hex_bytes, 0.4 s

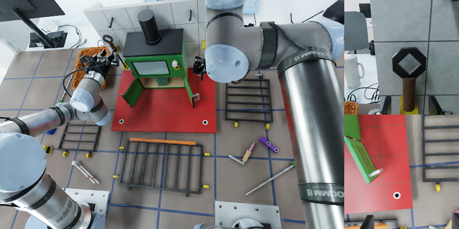R 62 559 359, -1 100 2, 99 1 -14, 88. L -388 608 585, 7 27 96, 100 0 -8, 47. Camera 895, -15 91 38, 99 16 0

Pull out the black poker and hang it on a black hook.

8008008008008008000007FE7F88EB7F67FD7FC789
